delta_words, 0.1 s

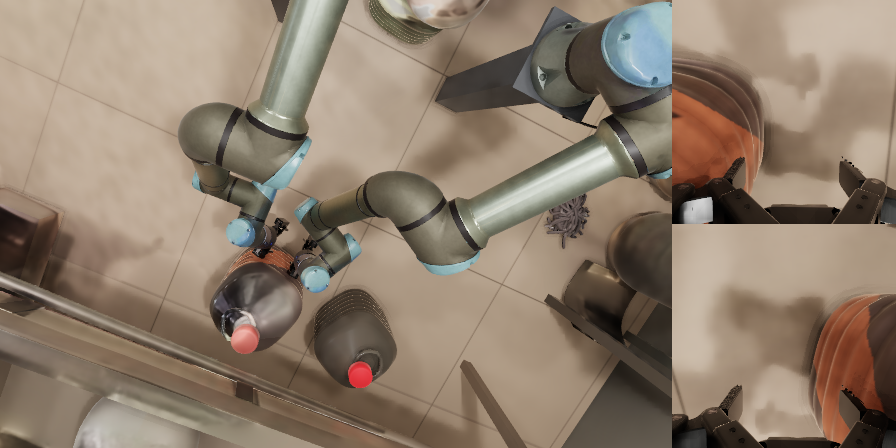R -65 1390 -419, -20 98 -4, -53 -14 -83, 88. L -134 1378 -370, 25 92 -31, 60 11 79, 87. Camera 1531, 4 97 -22, 100 -5 0

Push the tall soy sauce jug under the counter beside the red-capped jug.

R right 1 down 1 away 1 tipaway 0 open 1 L right 2 up 2 away 6 tipaway 0 open 1
